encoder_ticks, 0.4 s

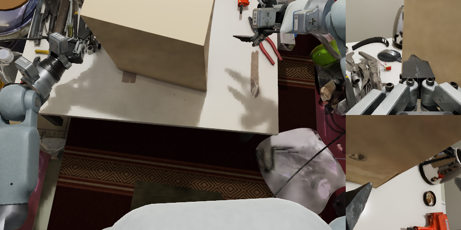R joints -21 40 3 94 1 0 -65, 595 -161 219, 47 67 -58, 76 3 65, 101. L joints 56 -55 -31 -89 -34 14 36, 624 233 146, 80 -58 -13, -58 -81 9, 0. Camera 104 25 901, 31 -2 -95, -5 -100 0
1806,2505,2084,3112,2062,2043,1311,101,2688,1417,1700,1031,1664,2207,2461,0

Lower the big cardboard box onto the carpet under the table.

1820,2520,2073,3110,2050,2035,1309,101,2685,1415,1703,1033,1663,2206,2461,0
